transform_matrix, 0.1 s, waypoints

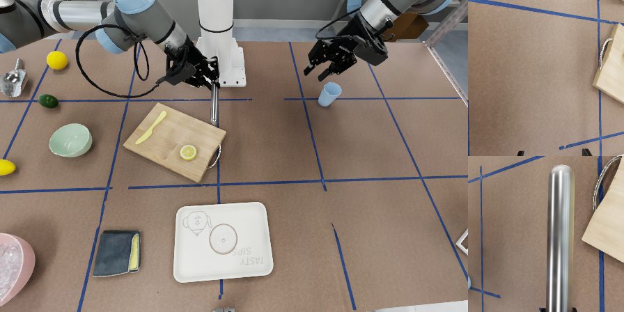R 314 -11 200, 1 53 -85, -3 -85 -53, 25. L 336 303 266, 0 -39 -92, -1 -92 39, 59. Camera 805 6 703, -41 6 -91, 5 100 5
right matrix: 1.000 -0.026 0.011 0.314 -0.027 -0.845 0.534 -0.011 -0.005 -0.534 -0.846 0.200; gripper: 0.025
left matrix: 1.000 -0.012 0.000 0.336 -0.011 -0.919 -0.394 0.303 0.005 0.394 -0.919 0.266; gripper: 0.059

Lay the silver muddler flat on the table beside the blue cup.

right matrix: 1.000 -0.011 0.007 0.311 -0.013 -0.837 0.546 -0.005 0.000 -0.546 -0.838 0.202; gripper: 0.000
left matrix: 1.000 -0.010 -0.004 0.363 -0.011 -0.889 -0.457 0.190 0.001 0.457 -0.889 0.266; gripper: 0.060
